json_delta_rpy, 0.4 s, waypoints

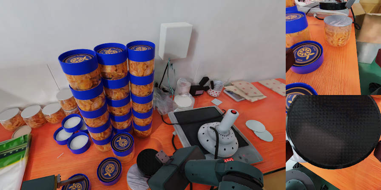R 581 -47 123, 37 42 -83, 68 -73 -7, 86. L 509 182 110, 38 -87 -32, -91 -41 1, 86. Base. Camera 388 0 596, 77 0 -63, 0 -100 0

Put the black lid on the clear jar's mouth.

{"right": {"position": {"x": 1.0, "y": -0.9, "z": 0.3}, "rotation": {"roll": 0.0, "pitch": -0.1, "yaw": 0.2}, "grip": 0.88}, "left": {"position": {"x": -1.6, "y": -11.7, "z": 2.0}, "rotation": {"roll": -5.9, "pitch": -3.7, "yaw": -2.6}}}
